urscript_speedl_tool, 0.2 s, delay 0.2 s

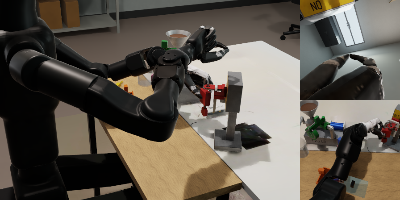R 241 434 1110, 99 8 8, -5 -32 94, 0, tips 14 95 166, 13 117 184, 6 91 124, -9 97 116, -31 110 118. L 188 622 1159, 26 61 -75, 94 0 33, 19, tips -11 98 162, -12 143 169, -3 111 116, 11 112 111, 34 113 109. Camera 768, 0 48 88, 100 0 0

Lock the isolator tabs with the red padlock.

speedl(in_tool([0.077, 0.020, -0.019, -0.15, 0.19, -0.25]), a=5) # right
rq_move(255) # right
set_thumb([0.000, 0.000, 0.000]) # right
set_index([0.000, 0.000, 0.000]) # right
set_middle([0.000, 0.000, 0.000]) # right
set_ring([0.000, 0.000, 0.000]) # right
set_little([0.000, 0.000, 0.000]) # right
speedl(in_tool([0.000, 0.000, 0.000, 0.00, 0.00, 0.00]), a=5) # left
rq_move(255) # left
set_thumb([0.000, 0.000, 0.000]) # left
set_index([0.000, 0.000, 0.000]) # left
set_middle([0.000, 0.000, 0.000]) # left
set_ring([0.000, 0.000, 0.000]) # left
set_little([0.000, 0.000, 0.000]) # left
